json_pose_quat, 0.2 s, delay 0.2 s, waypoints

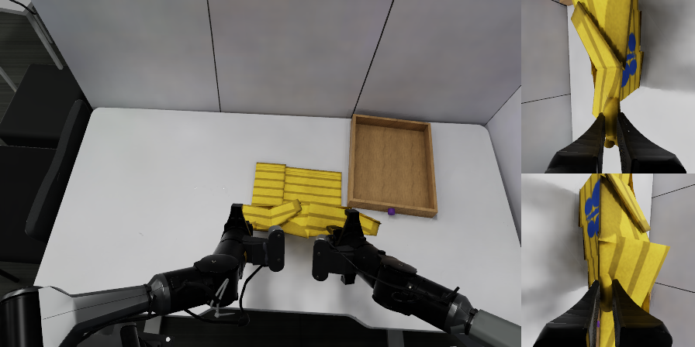R 248 -81 198, 63 31 -72, 74 5 67, 12. L 244 102 205, 68 -8 -73, -73 -4 -68, 12. Camera -50 50 960, 49 3 -87, 7 -100 0
{"right": {"position": [0.248, -0.081, 0.198], "rotation": [0.152, 0.598, 0.708, 0.345], "gripper": 0.012}, "left": {"position": [0.244, 0.102, 0.205], "rotation": [0.226, -0.662, 0.653, -0.290], "gripper": 0.012}}

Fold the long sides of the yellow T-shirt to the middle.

{"right": {"position": [0.248, -0.086, 0.192], "rotation": [0.160, 0.602, 0.708, 0.333], "gripper": 0.000}, "left": {"position": [0.243, 0.102, 0.201], "rotation": [0.230, -0.659, 0.658, -0.285], "gripper": 0.000}}
